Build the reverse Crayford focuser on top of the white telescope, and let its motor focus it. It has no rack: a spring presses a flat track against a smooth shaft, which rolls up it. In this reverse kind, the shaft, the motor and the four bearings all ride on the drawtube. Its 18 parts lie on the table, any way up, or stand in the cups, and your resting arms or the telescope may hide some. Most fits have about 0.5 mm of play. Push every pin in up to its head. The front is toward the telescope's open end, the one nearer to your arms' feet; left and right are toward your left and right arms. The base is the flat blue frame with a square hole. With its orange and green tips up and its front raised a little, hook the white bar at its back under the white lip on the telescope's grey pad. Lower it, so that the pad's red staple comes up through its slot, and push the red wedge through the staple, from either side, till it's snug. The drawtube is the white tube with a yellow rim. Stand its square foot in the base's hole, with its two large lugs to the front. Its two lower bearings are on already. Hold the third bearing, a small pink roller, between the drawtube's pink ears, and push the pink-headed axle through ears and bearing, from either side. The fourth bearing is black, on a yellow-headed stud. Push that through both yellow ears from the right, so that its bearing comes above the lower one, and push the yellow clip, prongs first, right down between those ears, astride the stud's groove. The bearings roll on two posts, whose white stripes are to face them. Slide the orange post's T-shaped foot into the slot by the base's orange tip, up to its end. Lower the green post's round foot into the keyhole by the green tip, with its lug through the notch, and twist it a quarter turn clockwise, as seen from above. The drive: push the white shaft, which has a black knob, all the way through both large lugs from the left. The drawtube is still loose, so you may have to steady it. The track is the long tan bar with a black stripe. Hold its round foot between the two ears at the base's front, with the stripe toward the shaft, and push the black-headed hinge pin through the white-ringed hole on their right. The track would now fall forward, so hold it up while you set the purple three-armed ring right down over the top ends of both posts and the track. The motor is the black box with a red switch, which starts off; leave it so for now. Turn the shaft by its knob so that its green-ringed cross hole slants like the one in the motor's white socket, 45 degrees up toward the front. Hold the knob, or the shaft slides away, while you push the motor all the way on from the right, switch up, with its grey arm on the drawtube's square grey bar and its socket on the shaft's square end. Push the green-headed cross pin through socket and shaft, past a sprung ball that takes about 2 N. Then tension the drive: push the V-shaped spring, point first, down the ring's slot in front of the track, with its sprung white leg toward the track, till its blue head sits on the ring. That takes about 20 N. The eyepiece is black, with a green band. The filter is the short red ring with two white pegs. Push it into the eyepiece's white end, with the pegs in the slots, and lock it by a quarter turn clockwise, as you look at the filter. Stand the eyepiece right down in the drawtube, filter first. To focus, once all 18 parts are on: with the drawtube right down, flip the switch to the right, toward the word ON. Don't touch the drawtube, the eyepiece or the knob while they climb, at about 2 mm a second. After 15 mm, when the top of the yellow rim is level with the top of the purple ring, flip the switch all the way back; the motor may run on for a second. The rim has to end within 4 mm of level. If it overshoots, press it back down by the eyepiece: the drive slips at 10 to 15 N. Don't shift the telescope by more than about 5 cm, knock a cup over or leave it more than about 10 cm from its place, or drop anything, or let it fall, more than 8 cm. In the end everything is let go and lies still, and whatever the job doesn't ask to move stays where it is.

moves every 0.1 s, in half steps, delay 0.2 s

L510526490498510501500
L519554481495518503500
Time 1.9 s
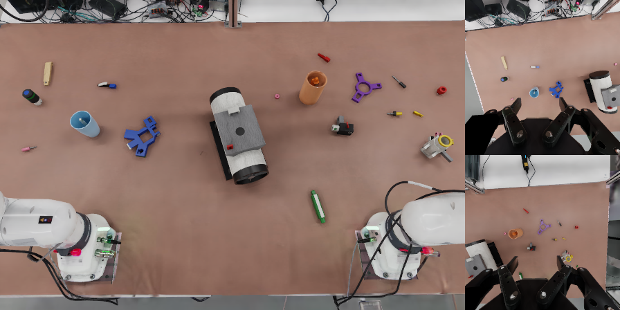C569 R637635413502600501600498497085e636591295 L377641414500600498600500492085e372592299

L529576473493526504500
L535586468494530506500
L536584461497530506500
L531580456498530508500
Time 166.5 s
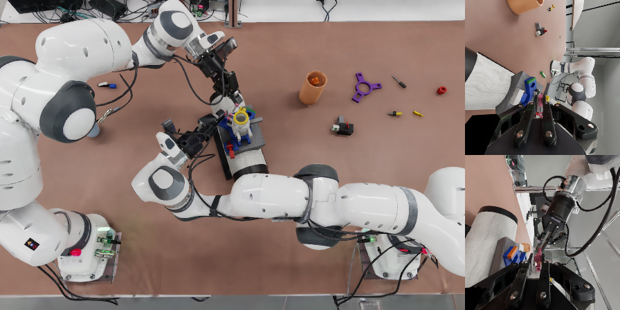C569 R492699365568499573500400499019e555682287 L505700375561548437544413476011e406618328

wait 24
R502500499500496500490
R504500495500490500490
R504500495500490500490e497356499
R508496494497492499490e498366501
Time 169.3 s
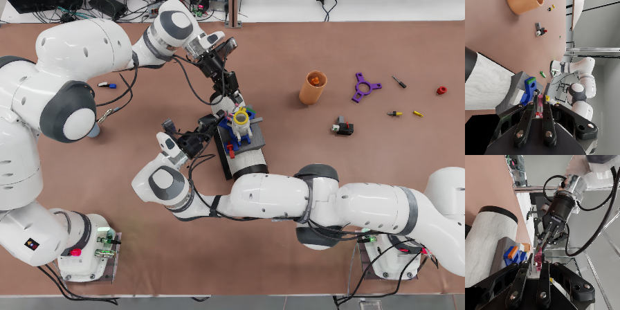C569 R492700365568500573501400499019e555680287 L505700375561548437544413476011e406618328

R513488495496496497490
R514488497
R510498502
R509506504
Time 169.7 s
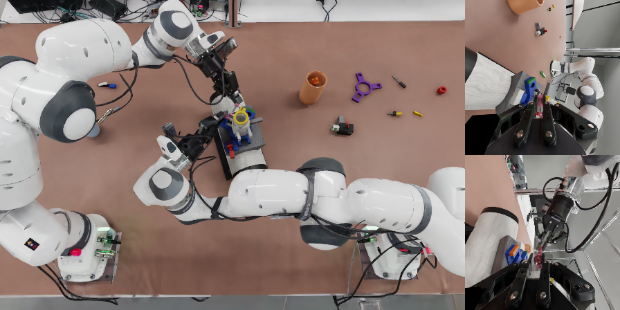C569 R492700364566500575501400499019e555667286 L505700375561548437544413476011e406618328

R506510508
R506510508
R506506511
R506504511
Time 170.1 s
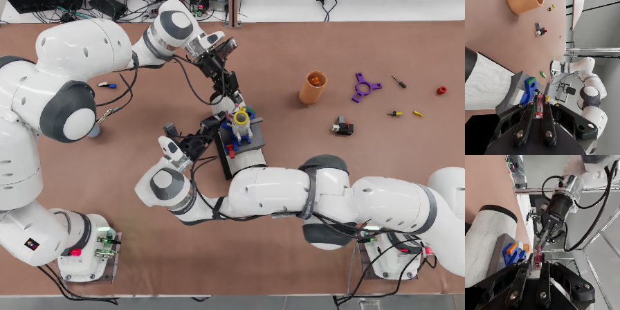C569 R494699363566499575500400499019e555663286 L505700375561548437544413476011e406618328

R506504511
R505504509
R504504507498494501490
R501504506498488501490
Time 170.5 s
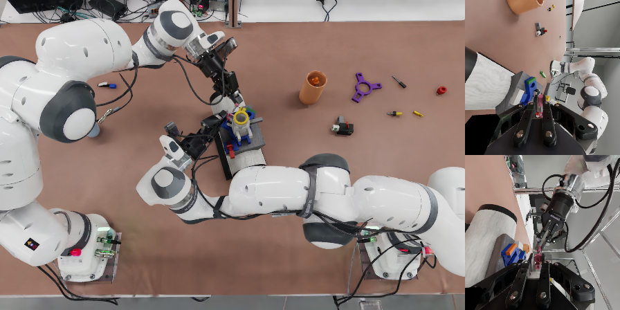C569 R494699364566499575500400499019e555661287 L505700375561548437544413476011e406618328

R502504504497484499490
R504500503497482499490
R504496503497480499490
R504494503497480499490
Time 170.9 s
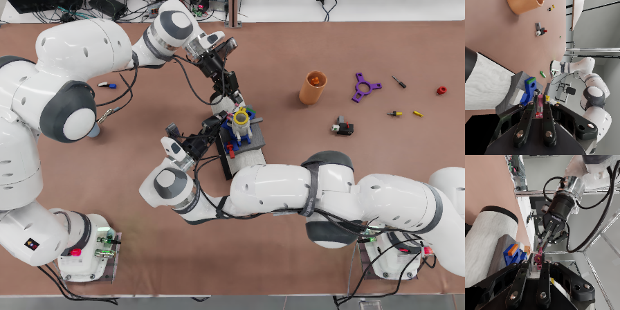C569 R494700365563499578501400499019e556656287 L505700375561548437544413476011e406618328

R502492504499480498490
R502492504499478498490
R500494504501480497490
R498492505501482497490
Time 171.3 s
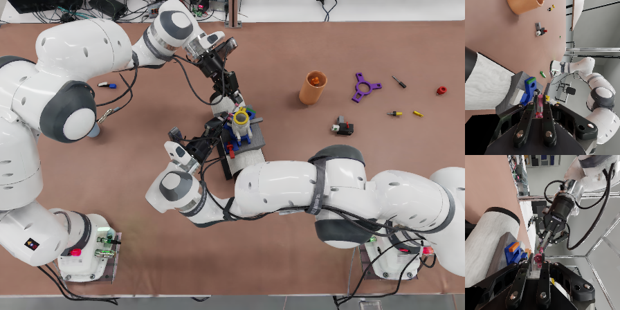C569 R495701364556501583501400501019e558646286 L505700375561548437544413476011e406618328

R496492505503484496490
R494492506503484496490
R493494504504486498490
R493494504502488499490
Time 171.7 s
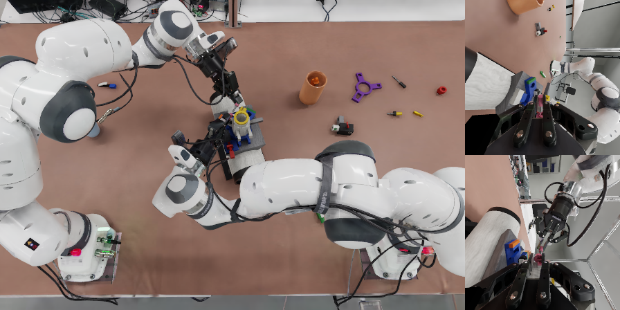C569 R497701363553501585501400501019e560640286 L505700375561548437544413476011e406618328

R492492502502488499490
R492492502502488499490
R488492504502490499490
R488492507502490499490
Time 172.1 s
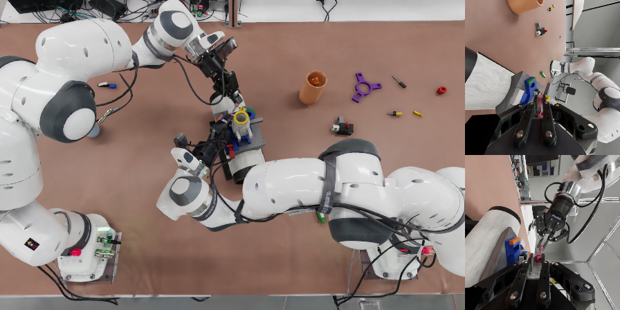C569 R498701362550501586501400501019e561637286 L505700375561548437544413476011e406618328

R486494508502492499490
R486494508504492498490
R484494509504492498490
R488496507502494499490
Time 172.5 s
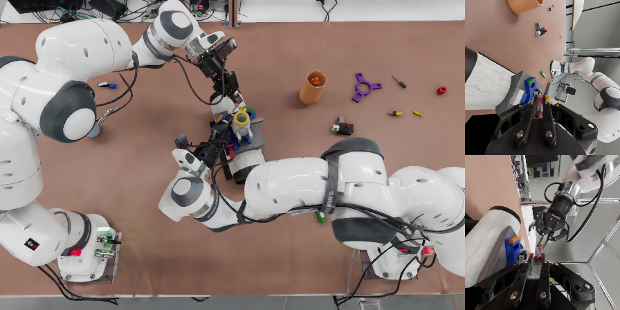C569 R498700362549501587501400501019e562636286 L505700375561548437544413476011e406618328

R491498505
R493498504
R496498502
hold
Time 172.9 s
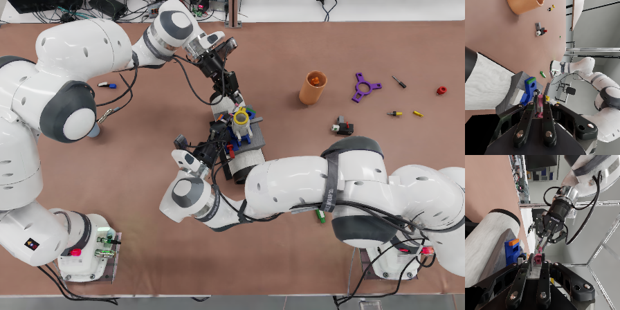C569 R497700362547500588500400500019e562636286 L505700375561548437544413476011e406618328

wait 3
L497500495
R502500499 L494500489
L492498486
R504500500 L491500482
R504498500 L489500479
R504498500 L488500477
R504498500 L487498475
R504500500 L488496477
R504500500 L489492479
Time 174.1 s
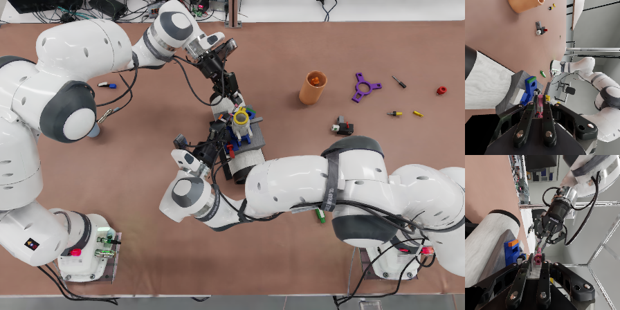C569 R496700363546500589501400500019e562636286 L505701375560548436545413477011e406618328

R504500500 L491492480
L491490480
L491490480
L491492480
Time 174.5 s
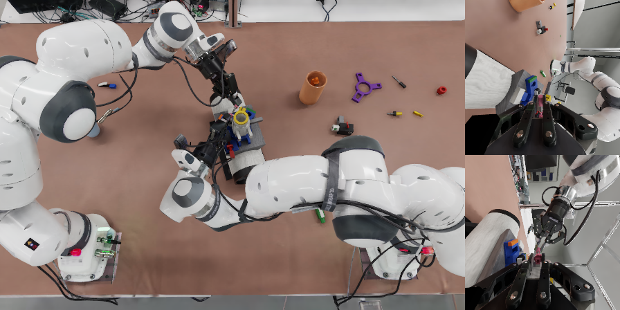C569 R497700363546500589500400500019e562635286 L505701374560548436545413477011e406617328

L492494481
L494500485
L495506491
L498508492
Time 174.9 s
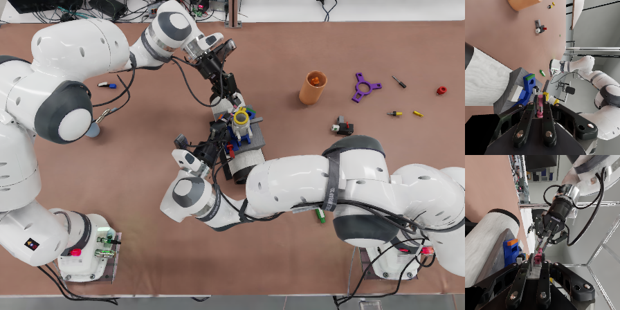C569 R497699362546500589500400500019e563635286 L504699373560548436544413477011e406616326

L501508493
R504500503 L501506493
R504500503 L501506493
R504500503 L501504493
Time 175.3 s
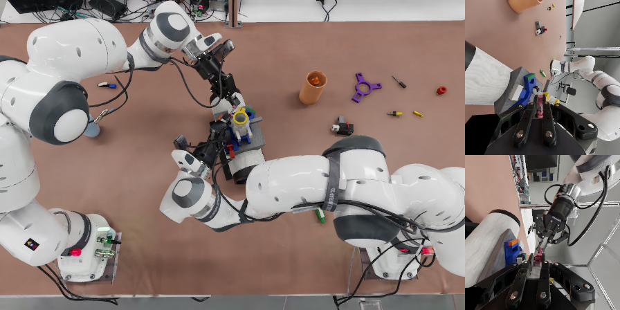C569 R497699362546501589501400500019e563635286 L503700373561549438545414476011e405614325

R504500503 L501504493
hold
hold
hold
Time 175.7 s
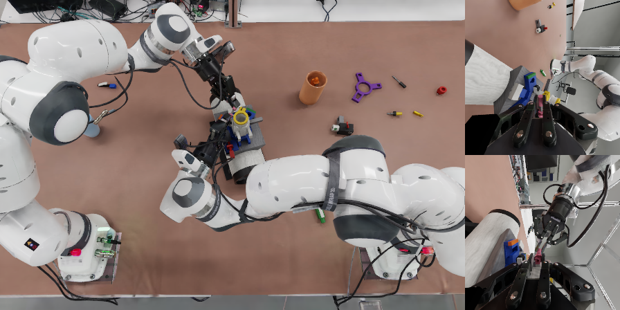C569 R497699362546501589500400500019e563635286 L503700372561549437544414476011e405614325

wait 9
R503502501501502502490 L503498501498502501490
hold
hold
R502502499500504500490 L500498500
R502504499 L499500498
R502506499 L498500496
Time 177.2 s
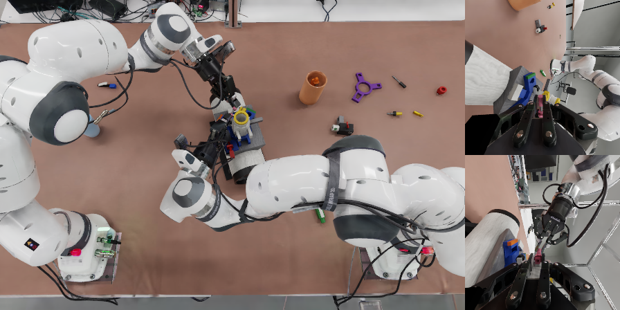C569 R497699362547500588501400499019e563635286 L504700372561549437544414476011e405614325

R502504499 L498500496
R502504499 L498500496
R502502499 L498500496
R500500500 L496500497
R498500501 L496500497
R496500502 L496500497
R495502503 L496502497
R495506503 L495502496
R496508502 L495502496
R496510502 L495502496
R498508501 L495502496
R500508500 L495502496
R502506499 L495502496
R502504499 L495502496
R502502499 L495502496497504504490
R500500500 L495502496
R496500502 L495502496
R495500503 L495502496
R496502502 L494502494
R496506502 L494502494
R496506502 L494502492
R496506502 L493502490
R496506502 L494502492
R496506502 L494502492
R496506502 L494502492
R496506502 L494502492
R496506502 L494502492
R496506502 L492502493
R496506502 L492502493
R496506502 L492502493
R496506502 L492502493
R496506502 L492502493
R496506502 L492502493
R496506502 L492502493
R496506502 L492502493
R496506502 L495502496496502502490
R499506503 L496502497
R499506503 L498502501495502498490
R499506503 L499502503496502497490
R499506503 L499502503
R499506503 L499502503
R499508503 L499502503
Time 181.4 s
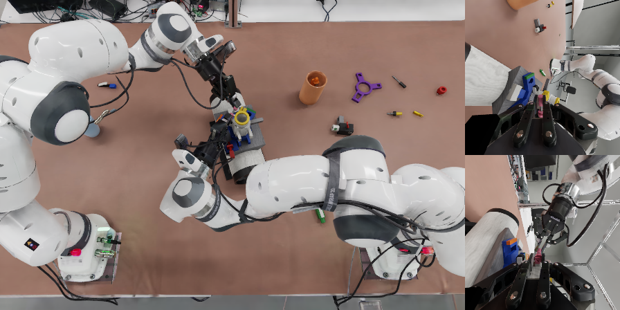C569 R498699362547500588501400499019e563635286 L504700371560548436544413476011e405615325

R498508501
R496506500 L501504506
R490508494 L504504516
R490508494 L505504518
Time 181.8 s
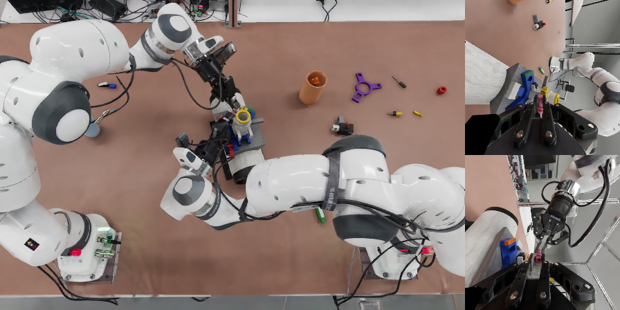C569 R499699363548500588501400499019e563635287 L503700370559546434543413477011e405615326

R490508494 L507504517
R493506495 L506502515
R494504494 L507502512
R494504492 L507500512
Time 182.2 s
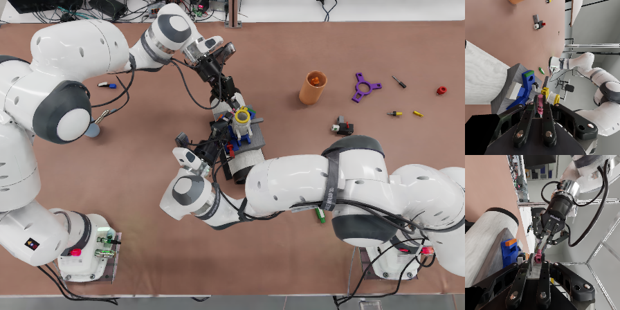C569 R498699363548500588501400499019e562636287 L503700370559546434543412477011e405616326

R495504491 L508500511
R495504491 L508500511
R496504493 L507500510
R497502495 L504500503
L500498496
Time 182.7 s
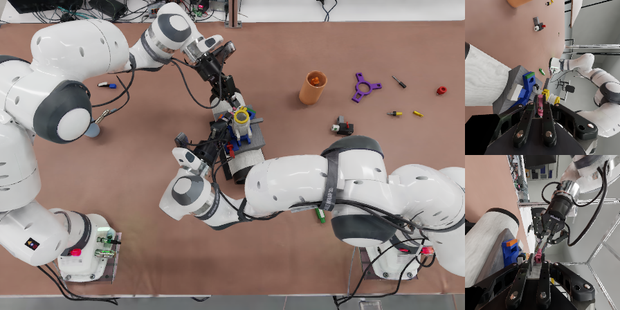C569 R497700362548500588501400500019e562636287 L504700372560547436543413476011e405616327

R500494504 L497498490
R501494506 L495496491
R501494506 L495494491
R501494506 L495494491
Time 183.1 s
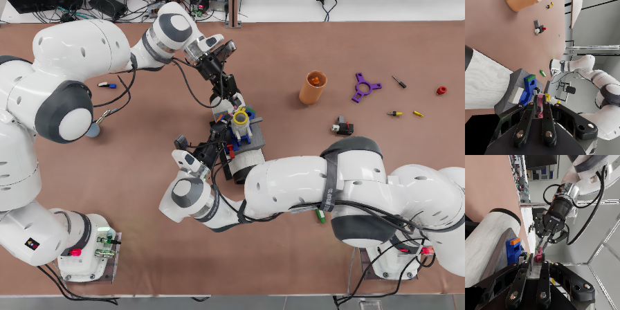C569 R497701362548501588501400500019e562636286 L504701373560548436543413475011e406616327

R503494505 L495494491
R502494504 L496494493
R502496504 L496496493
R502496504 L496496493
R502496504 L497496495
R501496502 L498498496
R501496502 L499498498
L500500500
L501500502
L502502504
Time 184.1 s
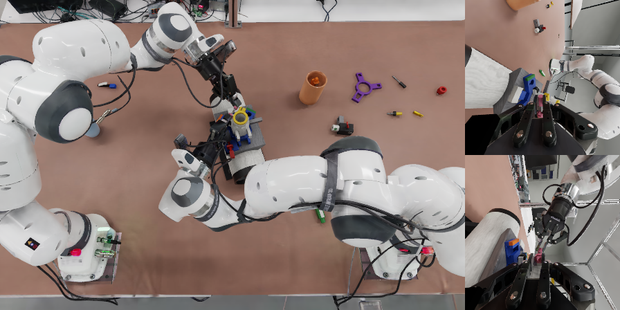C569 R497700363548500588501400500019e562636286 L504700373561547436543413477011e406616327

L502502504
hold
L502500504
R498498501
L500500504
L500500504501500502490
L498500505
R497498499 L497500504
L497500504
L497502504
L497502504
L497502504
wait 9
L499504503
hold
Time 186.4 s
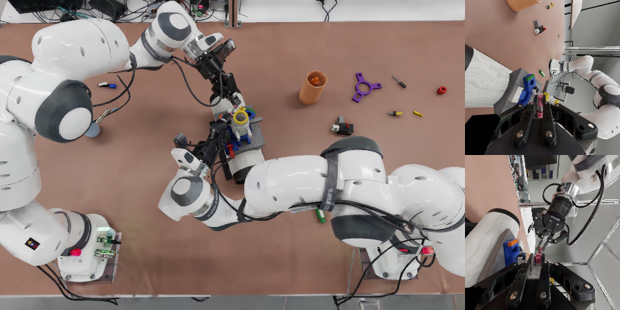C569 R497700363548500588501400500019e562636286 L504700373561547436543413477011e405616327

L501504502498500501490
L501502502
hold
L500502500
hold
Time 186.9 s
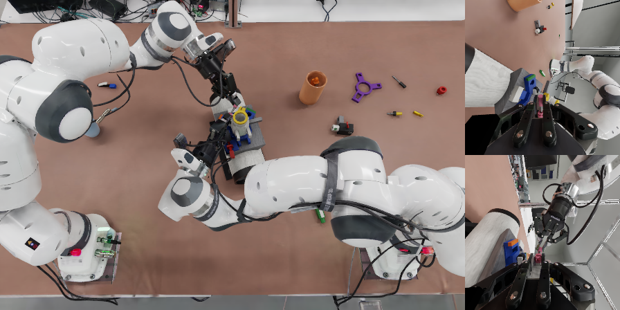C569 R497700363548500588501400500019e562636286 L504700374560547436544413477011e405617327

hold
L499498498
L497498499
L496498497
L496498497
L498498496
L497498495
L496498493
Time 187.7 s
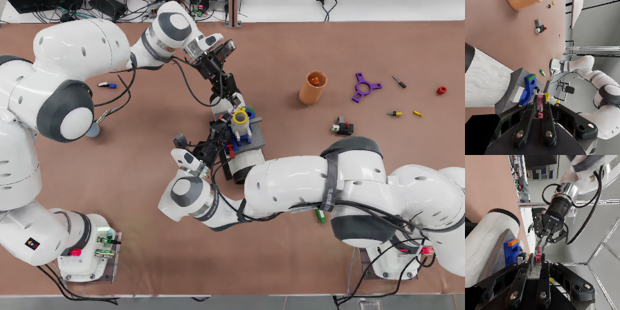C569 R497700362548500588501400500019e562636286 L504701373560547435544413478011e406617328

L496498493
L495498491
L494498489
L494498489
L493498488
L493498488
L492498486
L491498484
L492496486
L492496486
L493494488
L493494488
L493494488
L493494488
L493496488
L497496490
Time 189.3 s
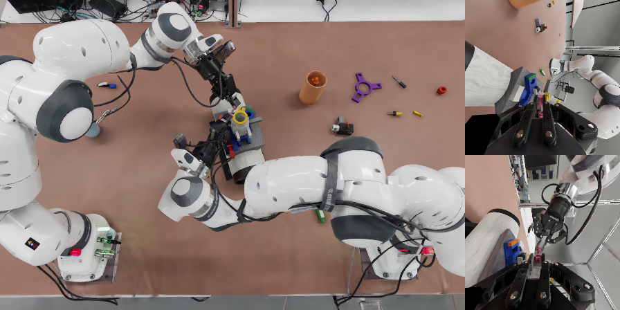C569 R497700362548500588501400500019e562636286 L503701372560547435544413478011e405616327

hold
hold
L505500504
L506500506
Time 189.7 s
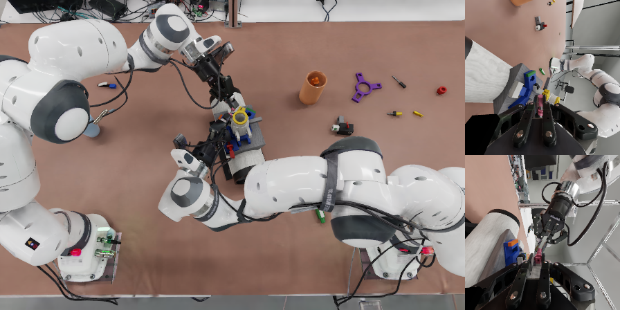C569 R497700362548500588501400500019e562636286 L502700371560547435544413478011e405615326

L505500504
L505500504
L505500504
L505500504
L504500503
L504500503
L503500501
L501500497
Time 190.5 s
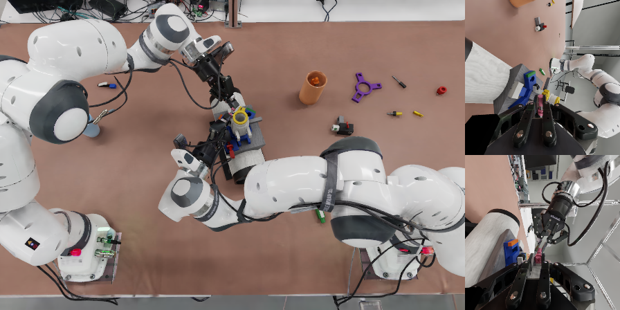C569 R497700362548500588501400499019e562636286 L502700371560547435543413477011e405615326

L500500496
L497500495
L495500491
L494500489
L493500488
L492500486
L490500485
L489500483
L489500483
L489500483502500499490
L491500482
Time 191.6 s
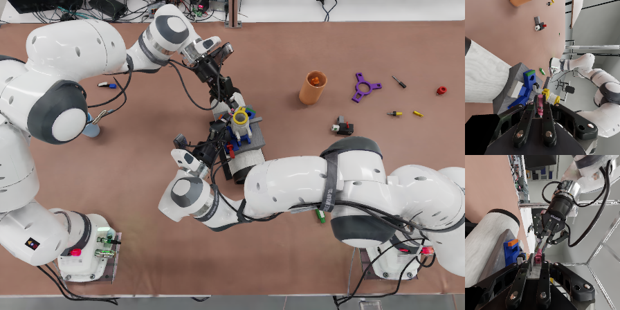C569 R497700362548500588501400499019e562636286 L502700370560547435543413477011e404614325

L491500482
L489500483
L489500483498500501490
L492500486
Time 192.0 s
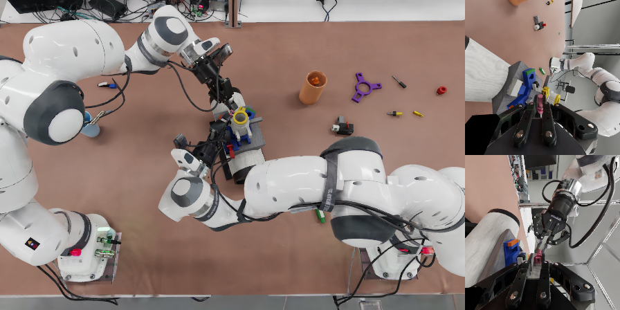C569 R497700363548500588501400499019e562636286 L501700369560547436543413476011e404613324

L493500488
L494500489
L493500490
L493500490
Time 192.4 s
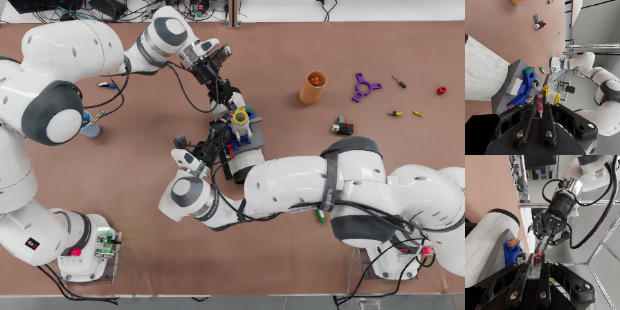C569 R497700363548500588501400499019e562636286 L501700368560547436543413477011e403612324

L494500492
L496498493
L497498495
L497498495
L497498495
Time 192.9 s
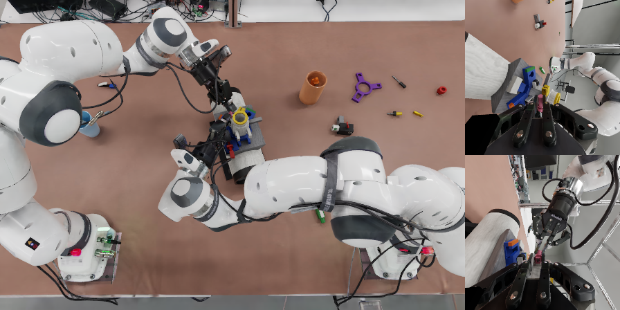C569 R497700362548500588501400500019e562636286 L500700368560547436543413477011e403612324

L498498496
L498498496
L498498496
L498498496
L498498496
L498498496
L498498496
R501500502500500500514 L499500498500500500514
R498500501500500500508 L500500500500500500514
R498500501500500500508 L500500500500500500514
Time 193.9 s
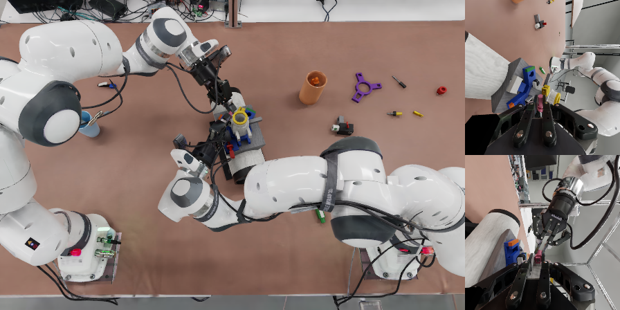C569 R497700362548500588501400500019e562636286 L500700368560547436543413477011e403612323

R497498499 L502502504501498502507
R485496481 L496498522
R477496465 L489492535
R468484449499494498500 L467486549504500500500
